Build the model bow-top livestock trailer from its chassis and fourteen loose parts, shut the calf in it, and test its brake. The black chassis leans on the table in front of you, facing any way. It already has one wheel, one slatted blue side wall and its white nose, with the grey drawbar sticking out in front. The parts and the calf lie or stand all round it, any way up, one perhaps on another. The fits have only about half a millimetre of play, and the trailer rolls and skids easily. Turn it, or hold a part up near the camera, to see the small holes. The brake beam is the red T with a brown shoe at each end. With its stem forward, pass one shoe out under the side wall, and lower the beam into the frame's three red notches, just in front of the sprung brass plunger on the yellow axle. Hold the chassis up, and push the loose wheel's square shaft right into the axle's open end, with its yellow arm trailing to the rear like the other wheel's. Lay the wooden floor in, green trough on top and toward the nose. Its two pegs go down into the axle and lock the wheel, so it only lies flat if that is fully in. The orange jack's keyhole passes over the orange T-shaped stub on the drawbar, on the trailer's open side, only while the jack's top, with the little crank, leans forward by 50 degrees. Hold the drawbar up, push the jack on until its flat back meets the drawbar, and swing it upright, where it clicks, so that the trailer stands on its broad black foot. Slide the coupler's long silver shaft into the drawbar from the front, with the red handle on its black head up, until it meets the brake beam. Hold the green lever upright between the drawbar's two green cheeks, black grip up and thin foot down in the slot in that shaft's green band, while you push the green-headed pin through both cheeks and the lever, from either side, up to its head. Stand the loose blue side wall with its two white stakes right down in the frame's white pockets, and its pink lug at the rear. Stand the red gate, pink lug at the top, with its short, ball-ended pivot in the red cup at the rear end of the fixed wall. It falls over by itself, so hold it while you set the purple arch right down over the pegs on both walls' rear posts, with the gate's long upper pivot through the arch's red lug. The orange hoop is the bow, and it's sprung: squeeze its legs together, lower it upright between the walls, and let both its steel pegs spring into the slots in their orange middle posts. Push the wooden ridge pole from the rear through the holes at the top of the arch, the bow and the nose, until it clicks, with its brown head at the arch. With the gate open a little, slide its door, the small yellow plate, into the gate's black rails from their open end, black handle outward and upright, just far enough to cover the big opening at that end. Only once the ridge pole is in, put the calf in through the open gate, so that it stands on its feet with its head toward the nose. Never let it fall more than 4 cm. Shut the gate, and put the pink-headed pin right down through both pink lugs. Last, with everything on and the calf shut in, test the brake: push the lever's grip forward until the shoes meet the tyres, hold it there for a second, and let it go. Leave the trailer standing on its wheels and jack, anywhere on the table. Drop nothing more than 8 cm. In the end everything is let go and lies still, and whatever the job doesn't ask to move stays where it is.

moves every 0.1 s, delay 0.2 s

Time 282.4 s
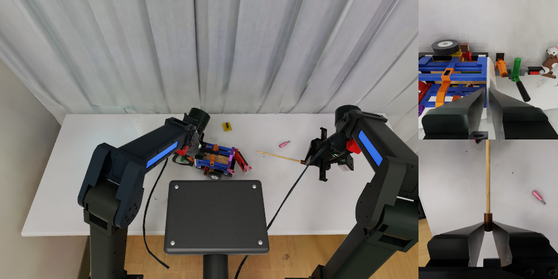C559 R578677332476597506527500596012 L491691347508596526404500529004

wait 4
R494503500
R489506500
R482510501
R479513502
R477514503
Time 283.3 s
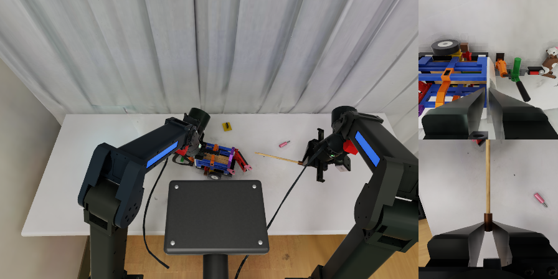C559 R575679331476597506526500597012 L491691347508596526404500529004

R477514503
R480510504
R484506505
R488503505
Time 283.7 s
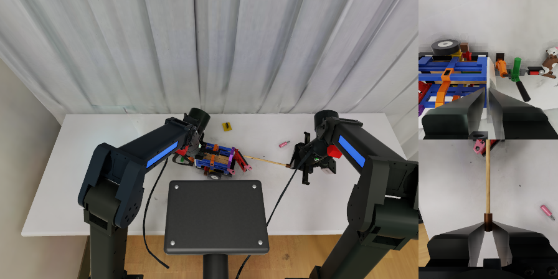C559 R566684331476597506525501597012 L491691347508596526404500529004

R490502503
R494502501
R498502501
hold
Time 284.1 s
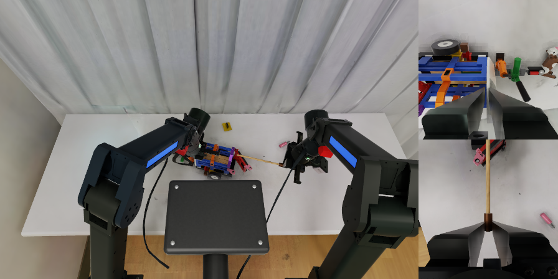C559 R562684333476597506526500597012 L491691347508596526404500529004

hold
hold
hold
hold
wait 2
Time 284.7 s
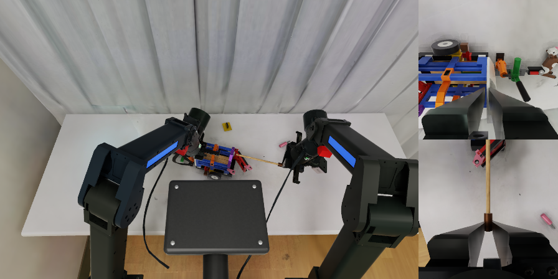C559 R561684333476597506526500597012 L491691347508596526404500529004

hold
R499500499
R498500499
R497500500
R497499500500501500490
R495499501
R494499502
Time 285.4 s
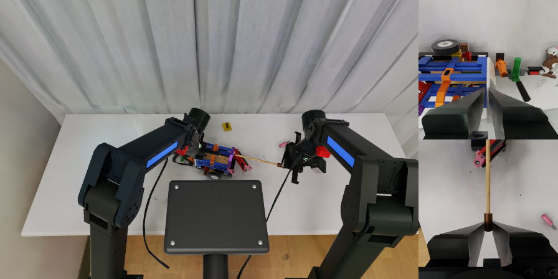C559 R561685333477597506526500596012 L491691347508596526404500529004

R494499502
R494499503
R494499503
R495499503
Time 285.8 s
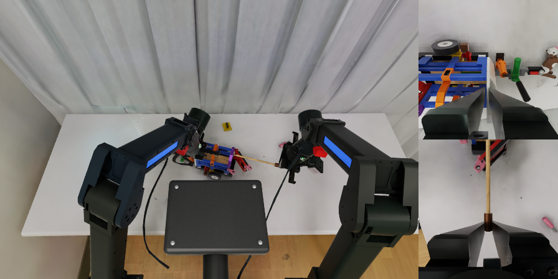C559 R558685333477597506527501596012 L491691347508596526404500529004

R497499502
R498499501
hold
hold
